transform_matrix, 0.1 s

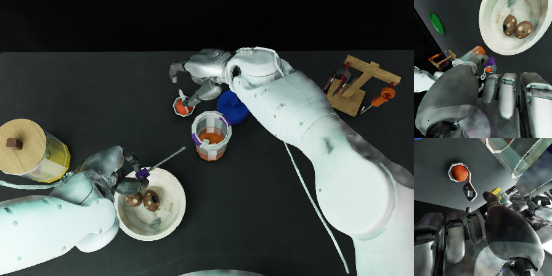R 567 63 117, -19 47 -86, -93 -36 2, 50, tips -58 -62 201, -55 -124 201, -26 -72 102, -8 -80 92, 10 -87 83. L 364 153 158, -9 -44 -89, 76 55 -35, 12, tips -40 87 189, -42 109 190, -23 77 100, -6 82 91, 13 89 80. Camera 243 18 951, 24 -1 -97, -3 -100 0
right matrix: 0.300 -0.934 -0.193 0.567 -0.807 -0.357 0.470 0.063 -0.508 0.015 -0.861 0.117; gripper: 0.050; thumb: -0.058 -0.062 0.201; index: -0.055 -0.124 0.201; middle: -0.026 -0.072 0.102; ring: -0.008 -0.080 0.092; little: 0.010 -0.087 0.083
left matrix: -0.646 0.758 -0.091 0.364 0.710 0.552 -0.438 0.153 -0.282 -0.347 -0.895 0.158; gripper: 0.012; thumb: -0.040 0.087 0.189; index: -0.042 0.109 0.190; middle: -0.023 0.077 0.100; ring: -0.006 0.082 0.091; little: 0.013 0.089 0.080

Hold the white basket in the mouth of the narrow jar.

right matrix: 0.305 -0.932 -0.198 0.566 -0.806 -0.363 0.467 0.064 -0.507 0.017 -0.862 0.103
left matrix: -0.646 0.758 -0.091 0.364 0.710 0.552 -0.437 0.153 -0.282 -0.347 -0.895 0.158; gripper: 0.000
